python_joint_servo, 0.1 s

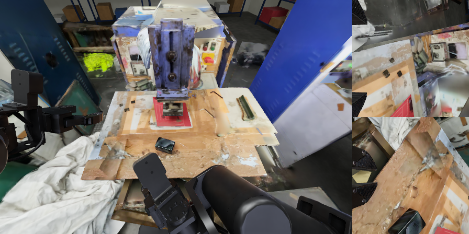R joints -17 -20 61 -131 -81 58 -75, 252 107 28, 48 41 -78, 62 -79 -3, 21. L joints 2 23 20 -136 6 78 -33, 478 350 116, 78 -18 -60, -23 -97 -2, 105. Camera 151 30 482, 63 0 -78, 0 -100 0
right.servo_j([-0.297, -0.344, 1.056, -2.279, -1.421, 1.019, -1.316])
right.gripper.move(0.021)
left.servo_j([0.028, 0.405, 0.344, -2.375, 0.103, 1.354, -0.568])
left.gripper.move(0.105)

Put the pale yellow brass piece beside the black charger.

right.servo_j([-0.338, -0.402, 1.043, -2.295, -1.359, 1.014, -1.199])
right.gripper.move(0.000)
